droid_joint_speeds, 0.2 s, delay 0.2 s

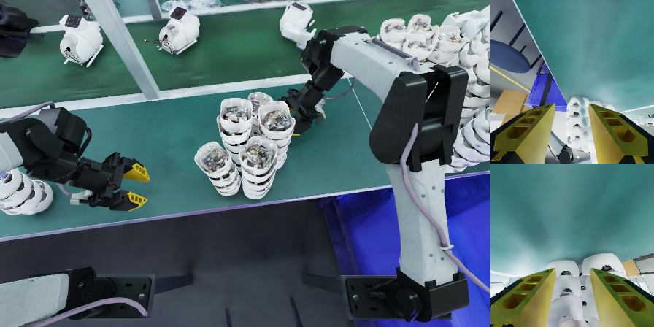R joints 14 149 131 -83 -34 79, 420 -103 43, -29 51 -81, -92 -40 7, 45. L joints 7 83 46 -57 34 -88, 216 245 76, 1 -56 -83, 99 10 -5, 45. Camera 55 3 549, 43 1 -90, 0 -100 -1

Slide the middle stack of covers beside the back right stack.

[0.00, 0.01, 0.00, -0.01, 0.00, 0.02, 0.53, 0.54, -0.12, 0.06, -0.35, -0.09, 0.51, 0.52]
